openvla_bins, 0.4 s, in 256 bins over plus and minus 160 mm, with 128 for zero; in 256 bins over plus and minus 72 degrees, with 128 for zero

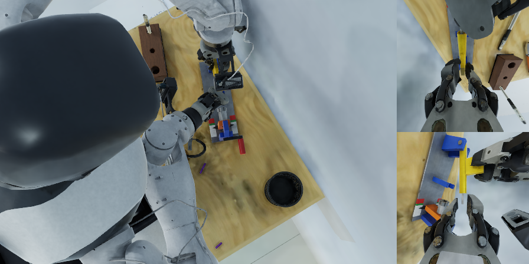R 55 -92 1284, 60 -50 63, 32 -56 -76, 20. L 46 -177 1300, 3 36 93, -99 15 -3, 10. Camera 1359, 0 -16 -99

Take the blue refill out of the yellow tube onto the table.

128 128 128 128 128 127 0 127 128 128 128 128 128 0
